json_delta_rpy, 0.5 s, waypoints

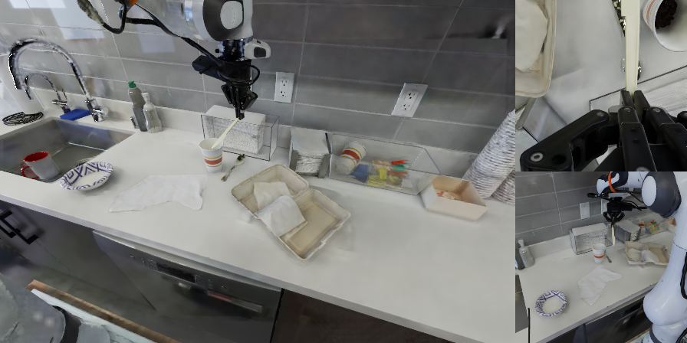R 616 -121 410, 10 0 -99, 40 92 4, 7. Camera 29 -363 682, 75 23 -62, 31 -95 3

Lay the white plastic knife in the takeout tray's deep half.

{"arm": {"position": {"x": -55.3, "y": -176.5, "z": -104.6}, "rotation": {"roll": 5.9, "pitch": 18.1, "yaw": -19.9}, "grip": 0.00}}
